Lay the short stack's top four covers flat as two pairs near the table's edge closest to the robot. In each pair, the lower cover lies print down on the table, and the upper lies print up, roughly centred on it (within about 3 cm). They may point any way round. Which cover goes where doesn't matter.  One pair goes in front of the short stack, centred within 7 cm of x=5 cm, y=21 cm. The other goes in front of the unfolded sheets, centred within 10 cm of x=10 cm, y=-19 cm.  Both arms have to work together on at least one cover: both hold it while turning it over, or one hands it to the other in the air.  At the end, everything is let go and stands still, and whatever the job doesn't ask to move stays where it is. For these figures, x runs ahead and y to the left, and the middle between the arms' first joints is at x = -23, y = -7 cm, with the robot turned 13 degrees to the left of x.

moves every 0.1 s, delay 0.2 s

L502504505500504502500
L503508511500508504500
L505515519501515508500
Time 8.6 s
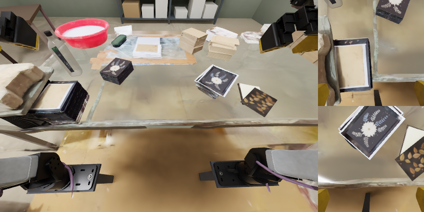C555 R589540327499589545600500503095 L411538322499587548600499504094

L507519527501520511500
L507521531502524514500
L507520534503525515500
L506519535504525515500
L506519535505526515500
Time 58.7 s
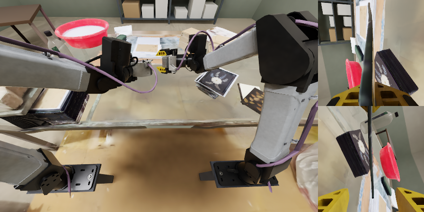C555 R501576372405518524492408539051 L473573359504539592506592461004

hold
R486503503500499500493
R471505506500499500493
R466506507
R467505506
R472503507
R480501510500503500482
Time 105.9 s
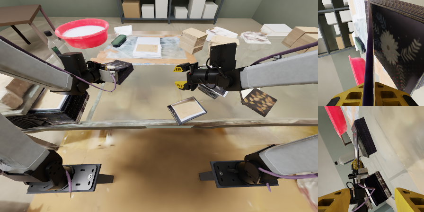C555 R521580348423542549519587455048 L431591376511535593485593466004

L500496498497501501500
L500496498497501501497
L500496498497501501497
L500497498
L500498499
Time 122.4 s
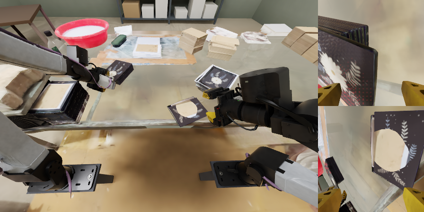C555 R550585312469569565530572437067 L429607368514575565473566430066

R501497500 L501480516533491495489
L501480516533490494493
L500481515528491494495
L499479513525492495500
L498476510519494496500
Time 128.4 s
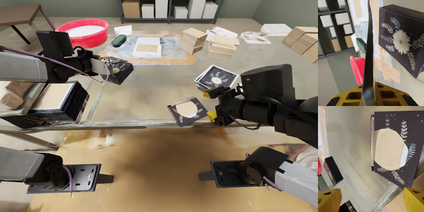C555 R550584312469570564531571437067 L435574365514543589483590459004

L523500461494507496497
L524498461494507496497
L523498461494506496497
L522499462493506497497
L520501465493505497497
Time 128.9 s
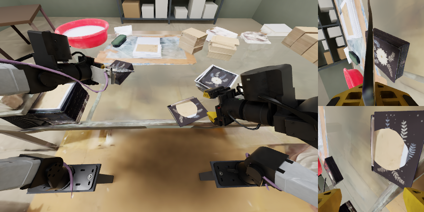C555 R550584312469570564531571437067 L444574348523553582480585451004

L516502470494503497497
L509504480496501498497
L502504490491487481497
L499502499487473465497
L498500503483463451497
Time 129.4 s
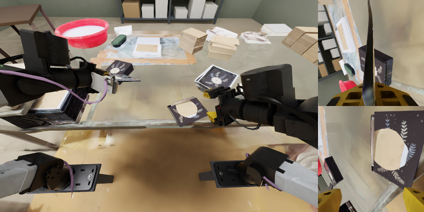C555 R550584312469570564531571437067 L451574337530559575480581445004

L499497504482458444497
L500497505481456441497
L500496505480455439497
L500496505480454438497
L500495505480453437497
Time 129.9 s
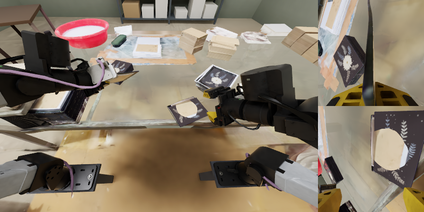C555 R550584312469570564531571437067 L451575336529561574553554435004

L501495506480453437497
L501494506481453437497
L501494506481454438497
L500494506481454438497
L500494507481454438497
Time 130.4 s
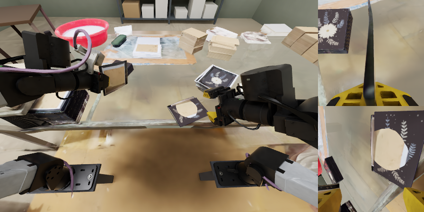C555 R550584312469570564531571437067 L451575335529561574596484476004

L501494506481454438497
L501494506481454437497
L501494506481454437497
L501494506481454438497
L500494507481454438497
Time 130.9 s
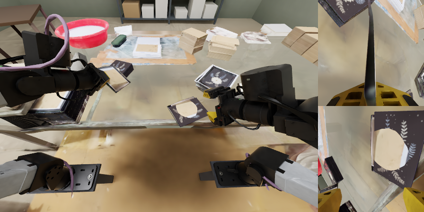C555 R550584312469570564531571437067 L452575336529561574558427537004

L500501506484465456497
L500508506487478474497
L500508506492488488497
L500509507494494495497
L500503508496496498497
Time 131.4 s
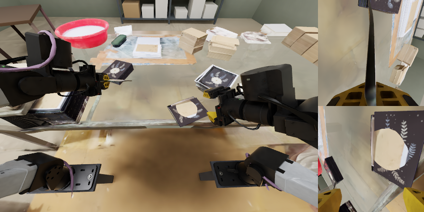C555 R550584312469570564531571437067 L451579335528565571501426567004

L501501510498498499497
L501500510499498500497
L501501509499499500497
L500501509499499501497
L500499510
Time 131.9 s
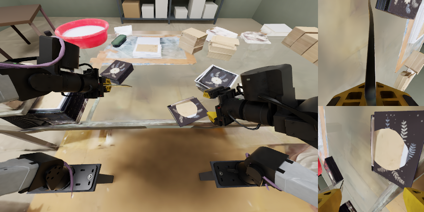C555 R550584312469570564531571437067 L451583335526571565500433574004

L500497510501499500497
L501497510
L501495510
L501494510503499500497
L500493510504499500497
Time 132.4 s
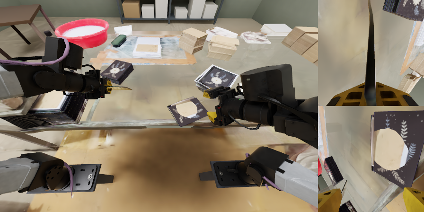C555 R550584312469570564531571437067 L451585334526574562500436577004

L501493510504499499497
L500493510504499499497
L500493510504499499497
L501493510504499499497
L501493509504499499497
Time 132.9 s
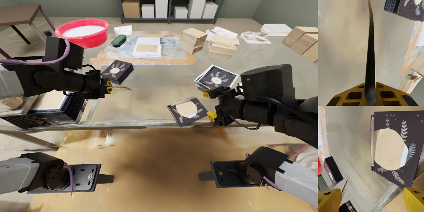C555 R550584312469570564531571437067 L451585335525575562501436577004

L501495507503499500497
L499497504
L499499502
hold
hold
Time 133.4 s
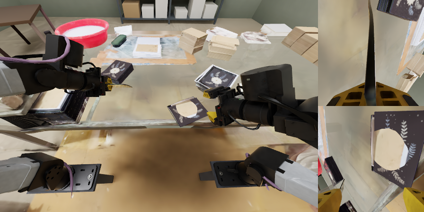C555 R550584312469570564531571437067 L451583337525572564500434575004

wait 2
L500511499
L500520499
L500526499
L499529496
L499520495499500500514
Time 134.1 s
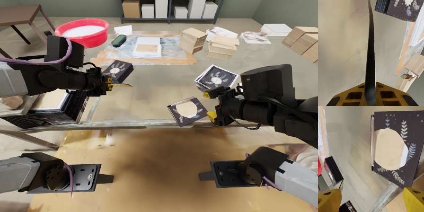C555 R550584312469570564531571437067 L451586338525572565499433574004

L500512495501500499506
L500512490501500499520
L499516485499500500514
L499527478499501500524
L500534476500501500515
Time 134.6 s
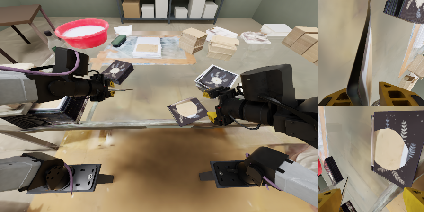C555 R550584312469570564531571437067 L451592336525572565499433574025

L500528481500500500507
L500528486501500500506
L500528491502500499506
L500531489501500500506
L500528486
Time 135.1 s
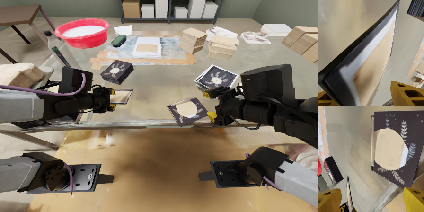C555 R550584312469570564531571437067 L451602330525572565500433574045

L501513486
L500505483
L499503476
L498502473
L497501472
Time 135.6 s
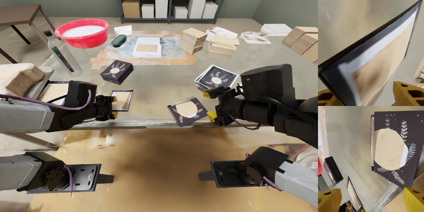C555 R550584312469570564531571437067 L452608325526571565500432574048

L495503470496499501500
L494495472494499502500
L493487473493499503500
L494481481492499503508
L496475490493499503508
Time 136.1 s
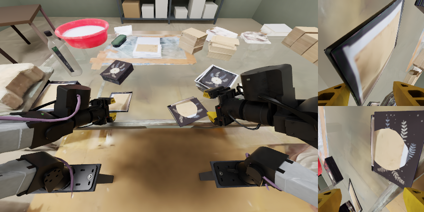C555 R550584312469570564531571437067 L453601319528567569498429570048

L495490492498514519505
L494505489503529534500
L494515486508542546500
L495513488512549551500
L497509491515553553500
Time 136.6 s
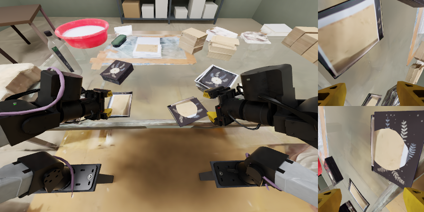C555 R550584312469570564531571437067 L453592318526569567525428564056

L497508493517555555500
L498506494518557555500
L498506494518557555500
L498506495518557555500
L498505495518557555500
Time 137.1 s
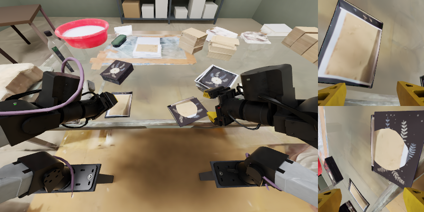C555 R550584312469570564531571437067 L453593317526570566589456512056

L498505495518558555500
L499505495519558555500
L499504495519558555500
L499504496519558555500
L499504496519558554500
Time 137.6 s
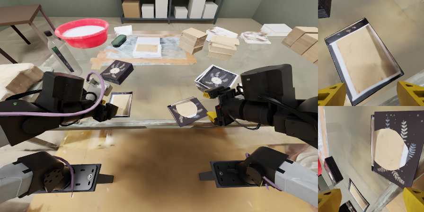C555 R550584312469570564531571437067 L452594317525571566582520447056

L500504495518558554500
L500504495518558554500
L500504495518557554500
L504494506513542539507
L509484516507527524507
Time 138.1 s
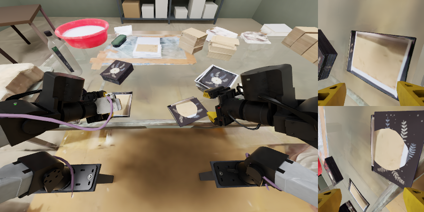C555 R550584312469570564531571437067 L451594317524571566505567426056

L509474533502515513512
L508470542500509507509
L496483541497505504509
L488498535494505503505
L484509527492505502500
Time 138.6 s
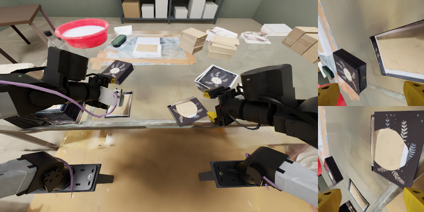C555 R550584312469570564531571437067 L453583333522571567476571433072

L485512526491506501500
L486509527492507500500
L486507528493506500500
L486508528493506500508
L486509527492506500508
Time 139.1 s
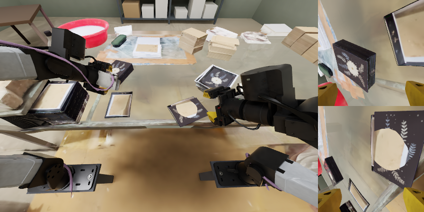C555 R550584312469570564531571437067 L444584349518576563475565429075

L486511526491506499500
L485511526491505499505
L485512525491505499505
L486512524491505499500
L487517524489505499500
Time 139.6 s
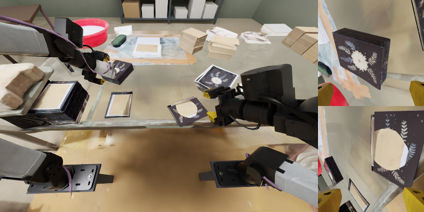C555 R550584312469570564531571437067 L436585365517579559472562426087

L489521523488505500500
L491523520487504500500
L496521507488504499500
L500523499487503499500
L504525495487503499500
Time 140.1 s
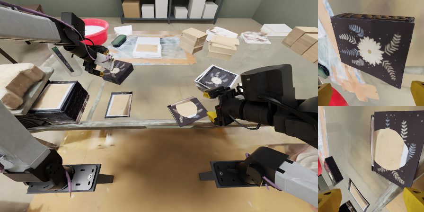C555 R550584312469570564531571437067 L431588380515583554469556423087

L505527497487502499500
L505527495487502500500
L504522492489502500500
L504519491490502500500
L506517492491502500500
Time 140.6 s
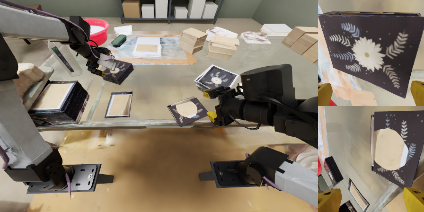C555 R550584312469570564531571437067 L430594383515587548469550419087

L506518493491502500500
L507519492491502500500
L505515489491502499500
L504510487492502499500
L503507487493502499500
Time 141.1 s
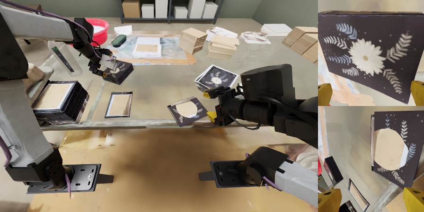C555 R550584312469570564531571437067 L431596385514588545468547418087

L504508488493502499500
L504508488494502499500
L504508489494502499500
L504509489494502499500
L504509489494502498500
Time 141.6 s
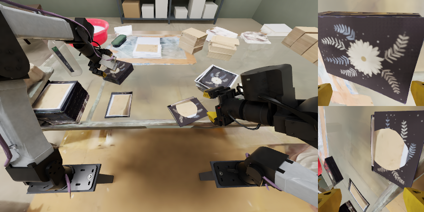C555 R550584312469570564531571437067 L431596384513589544468546417087

L504508491495501498500
L504506493497501498500
L504505496498501498500
L503505497
L502505497
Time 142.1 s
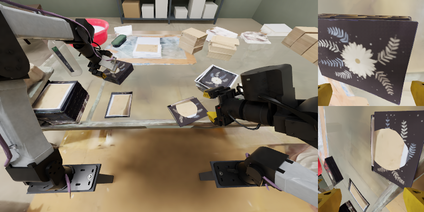C555 R550584312469570564531571437067 L431597382514590540468543415087

L501504498
L501504498
L500503498
L500502499
hold
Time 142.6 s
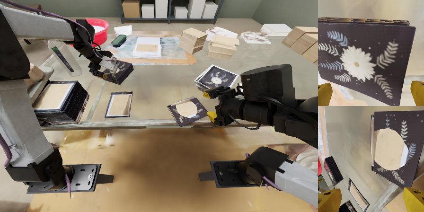C555 R550584312469570564531571437067 L432598381515591539468542415087

hold
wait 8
L500512502499500501500
L501524502498501501500
L500531502497500502500
L499532500
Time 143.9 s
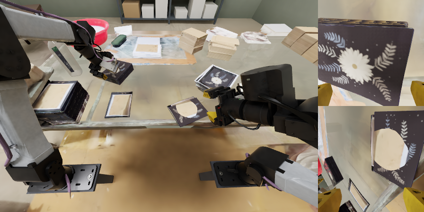C555 R550584312469570564531571437067 L432600382516591539468542415087

L498525499
L498518500
L496511499
L495511495
L492511485
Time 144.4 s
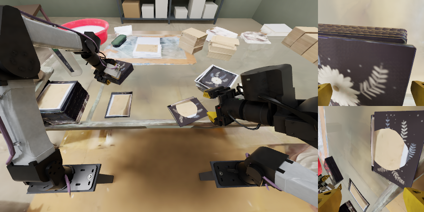C555 R550584312469570564531571437067 L433608383516591538467541415087

L489510475497499502500
L487509468495499502500
L486508462493499501500
L484508461492499501500
L482508460492499501500
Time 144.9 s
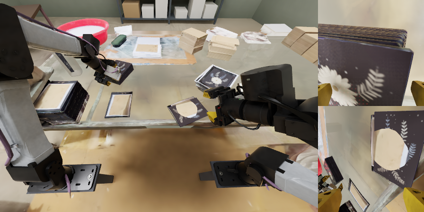C555 R550584312469570564531571437067 L433609380516589543466546418087

L482508460492499502500
L482507460492499502500
L485506465492498502500
L487505472492498502500
L490500478493498502500
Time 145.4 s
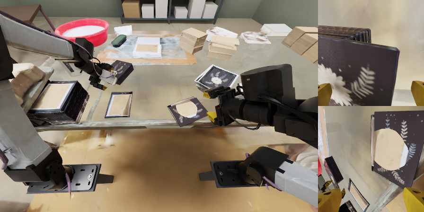C555 R550584312469570564531571437067 L429609372517589543466546418088

L490494480493498502500
L490481481493498502500
L491469483494498502500
L492470491501497501500
L493474500509496500500
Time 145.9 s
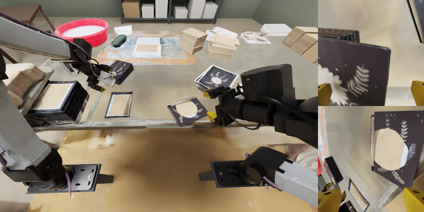C555 R550584312469570564531571437067 L429608367517591537465541415088

L494481505514496500495
L494487507516495500495
L496488514522493499489
L497484520527492498491
L497480521525493499495
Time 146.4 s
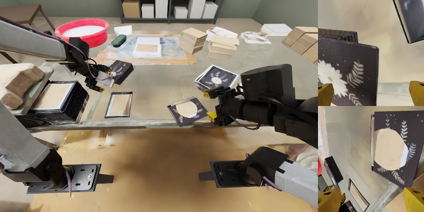C555 R550584312469570564531571437067 L429607366517587546467548419079

L496476525526492499491
L497475526527491498491
L498476521526492498495
L497475521529491497492
L497475520531489497492
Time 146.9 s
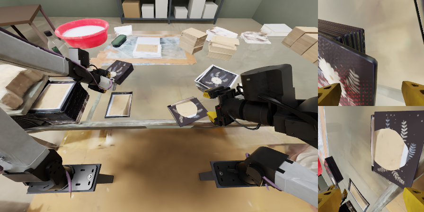C555 R550584312469570564531571437067 L429609369515575565473566430066

L496475520533488496489
L496475520533488495493
L494476519529489495494
L494476516524490496500
L494479511517492497500
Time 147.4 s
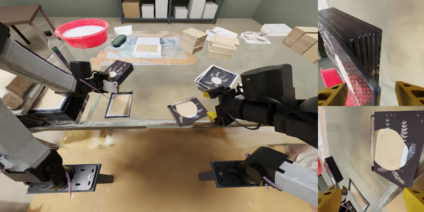C555 R550584312469570564531571437067 L430608372511551585481585451051

L494481508512494498500
L494483506509495498500
L494487505507495498500
L494490503505496498500
L495493502503497499500
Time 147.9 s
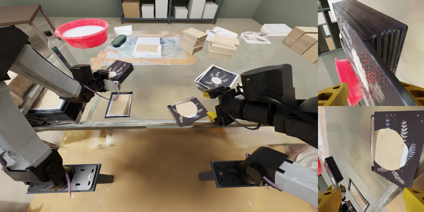C555 R550584312469570564531571437067 L430605374508541591484591461050

L497497501
L498498500
hold
hold
hold
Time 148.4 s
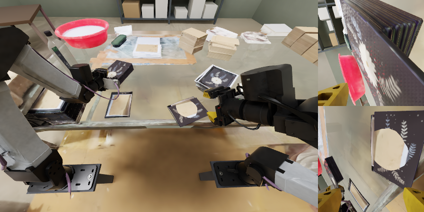C555 R550584312469570564531571437067 L429603375506538592486592463050

hold
L501495501500501500494
L502490502500503500494
L502483503500503500487
L503476504500503500489
L503470506501502500480
L503469508502502500485
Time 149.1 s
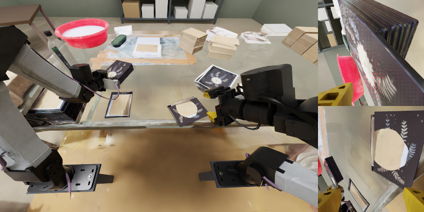C555 R550584312469570564531571437067 L429603374507540591486591461035

L503473508502502500481
L504477508501502500488
L504480507500502500486
L504480507501502500492
L503490502
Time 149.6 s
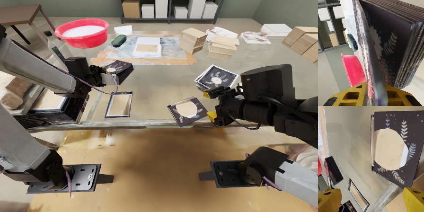C555 R550584312469570564531571437067 L429594377507537593486592465005

L502504497495501501500
L501499499
L501497499
L501497499
L501497499
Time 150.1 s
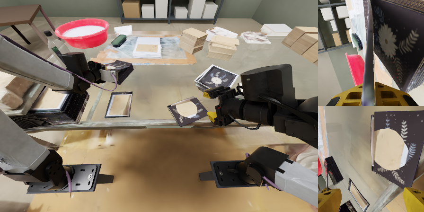C555 R550584312469570564531571437067 L430592378507537593486593465004

L501497499
L501498499
L501498499
hold
hold
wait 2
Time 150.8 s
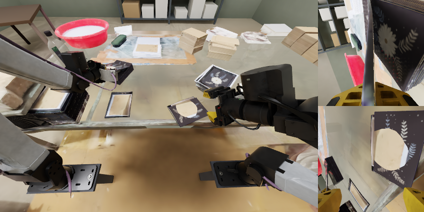C555 R550584312469570564531571437067 L430591377507538592486592463004

hold
L501494501
L501488501
L500478498
L499469496
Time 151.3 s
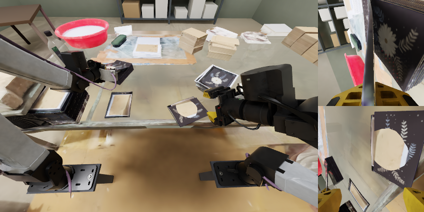C555 R550584312469570564531571437067 L430591377507539592485591462004

L502459489501498501497
L504453484500496502497
L511464475496492503497
L515480468493487504497
L511497471491486503497
